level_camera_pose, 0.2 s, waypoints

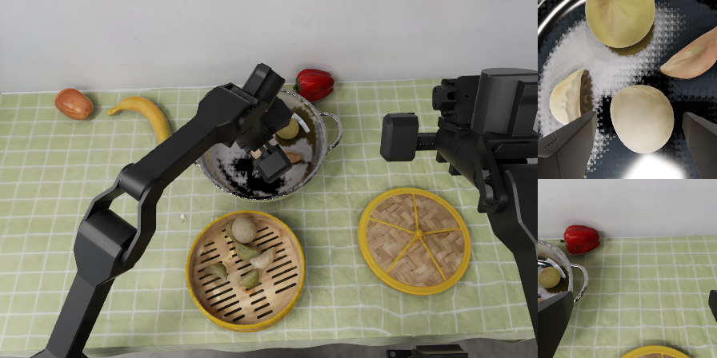R 241 517 334, -2 65 76, 100 0 2, 86. L -21 756 431, 19 94 28, 55 14 -82, 55. Camera 806, -1 91 42, 100 1 0
R560629333498565576600500502086 L495689358519594528555514418055

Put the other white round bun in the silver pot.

R560629333498565576600500503086 L494677353517594529558514420056
